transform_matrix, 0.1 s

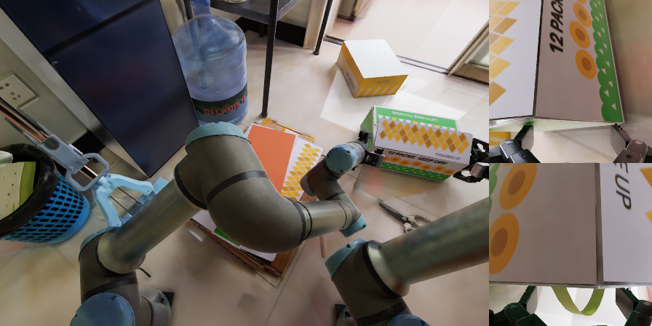R 571 -724 62, 82 19 -54, 56 -8 82, 86. L 581 -403 64, 56 -57 -60, -63 18 -76, 85. Camera 65 -7 761, 53 7 -85, 6 -100 -4
right matrix: -0.111 0.560 0.821 0.571 0.978 -0.084 0.190 -0.724 0.175 0.824 -0.538 0.062; gripper: 0.086
left matrix: -0.536 -0.628 0.565 0.581 -0.804 0.176 -0.567 -0.403 0.257 -0.758 -0.599 0.064; gripper: 0.085

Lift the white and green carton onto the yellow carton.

right matrix: -0.111 0.560 0.821 0.572 0.978 -0.085 0.191 -0.721 0.176 0.824 -0.538 0.066
left matrix: -0.536 -0.628 0.564 0.580 -0.804 0.178 -0.567 -0.405 0.256 -0.757 -0.601 0.066
